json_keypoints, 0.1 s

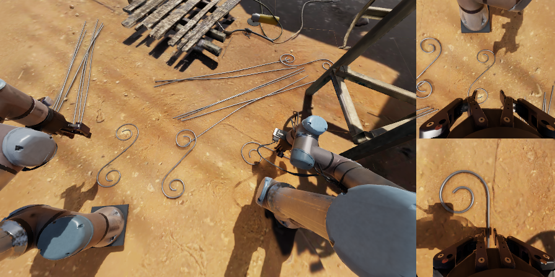R 300 -435 21, 0 0 -100, 84 -54 0, 24. L 352 473 228, 5 2 -100, 4 100 2, 60. Camera 81 -12 788, 38 -6 -92, -7 -100 3
{"right": {"points": [300.8, -434.7, 141.1, 281.8, -423.3, 21.2, 318.7, -446.8, 21.1]}, "left": {"points": [345.9, 470.8, 348.0, 353.4, 512.7, 228.8, 350.3, 432.5, 227.4]}}

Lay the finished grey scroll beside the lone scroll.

{"right": {"points": [300.7, -434.8, 138.0, 281.7, -423.3, 18.1, 318.8, -446.9, 18.0]}, "left": {"points": [346.0, 470.8, 348.0, 353.4, 512.7, 228.8, 350.3, 432.5, 227.5]}}
